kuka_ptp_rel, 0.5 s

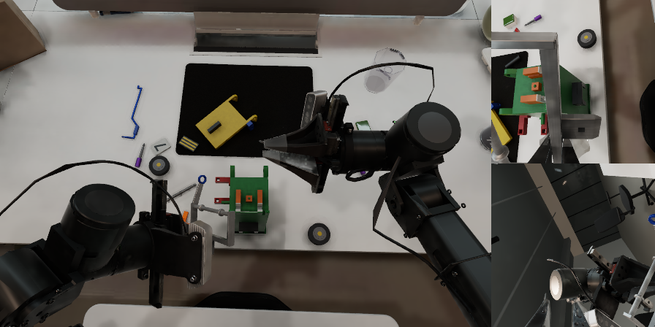R joints 16 88 70 24 -76 119, 314 -36 356, -3 100 1, -42 0 -91, 17. L joints -38 66 71 -53 19 52, 211 70 257, 27 -66 -70, -94 0 -35, 7. Camera 143 -4 756, 35 1 -94, 4 -100 0

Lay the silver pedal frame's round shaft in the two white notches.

R: PTP_REL {A1 -0.03, A2 -0.12, A3 0.22, A4 -0.26, A5 0.00, A6 0.10}
R: GRIP(18.4)
L: PTP_REL {A1 -17.58, A2 17.34, A3 14.08, A4 -18.32, A5 -27.35, A6 -18.75}
L: GRIP(0.0)
